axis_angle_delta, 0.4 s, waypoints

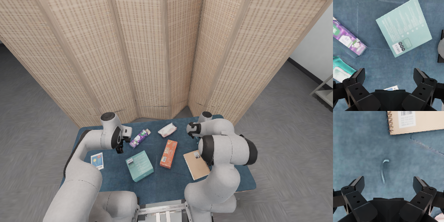R 476 -337 92, 1 0 -100, -14 99 0, 85. L 330 248 295, -1 1 -100, -100 2 1, 85. Camera -78 -17 1147, 63 -4 -77, -6 -100 1

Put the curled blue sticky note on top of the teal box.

right position: 0.2 -0.2 -0.7; rotation: -0.20 0.52 -0.83 0.7
